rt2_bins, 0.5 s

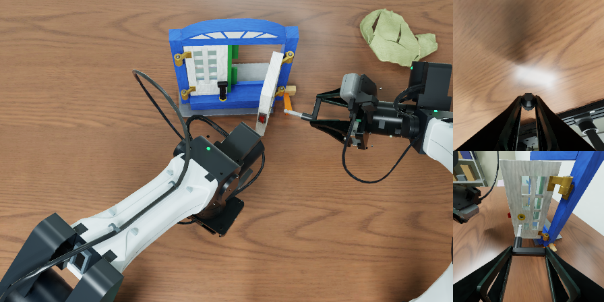R 390 -131 136, 29 90 -33, 96 -29 3, 47. L 210 68 77, -6 3 -100, -55 -83 1, 19. Camera 34 36 901, 34 0 -94, 0 -100 0

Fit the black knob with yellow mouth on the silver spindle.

0 128 128 128 128 128 128 247 151 128 139 100 120 194 255
